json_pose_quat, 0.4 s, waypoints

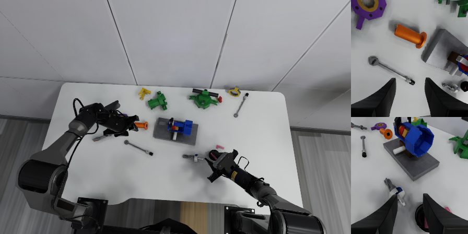R 237 -181 92, 56 61 -57, 73 -68 0, 37. L 329 168 118, 3 -39 -92, 34 -86 38, 45. Camera 58 -45 958, 38 3 -92, 5 -100 -1
{"right": {"position": [0.237, -0.181, 0.092], "rotation": [0.187, -0.811, -0.354, -0.426], "gripper": 0.037}, "left": {"position": [0.329, 0.168, 0.118], "rotation": [0.199, 0.965, 0.170, -0.019], "gripper": 0.045}}

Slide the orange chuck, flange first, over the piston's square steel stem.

{"right": {"rotation": [0.188, -0.810, -0.354, -0.428], "gripper": 0.038}, "left": {"position": [0.315, 0.151, 0.115], "rotation": [0.163, 0.981, -0.086, 0.066], "gripper": 0.046}}
